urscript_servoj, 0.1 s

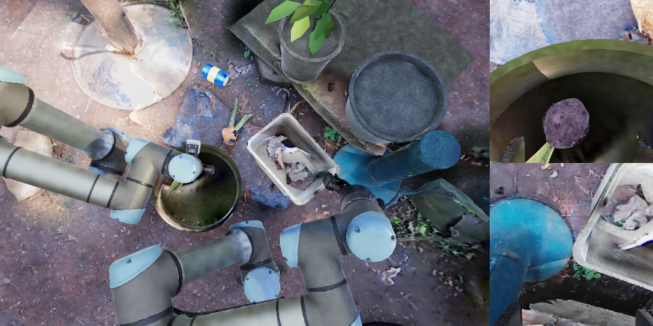R joints 45 -127 110 -94 -70 -42, 372 -386 412, 47 2 -88, -2 100 1, 88. L joints 11 -107 130 -105 -81 79, 230 74 147, 14 17 -97, 38 -92 -11, 83. Camera 152 -204 1180, 17 12 -98, 49 -87 -2
servoj([0.7838, -2.2083, 1.9230, -1.6421, -1.2278, -0.7270]) # right
rq_move(0) # right
servoj([0.1894, -1.8656, 2.2656, -1.8249, -1.4072, 1.3814]) # left
rq_move(14) # left

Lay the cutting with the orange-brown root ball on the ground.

servoj([0.1286, -1.8965, 2.3078, -1.8248, -1.3654, 1.3525]) # left
rq_move(12) # left
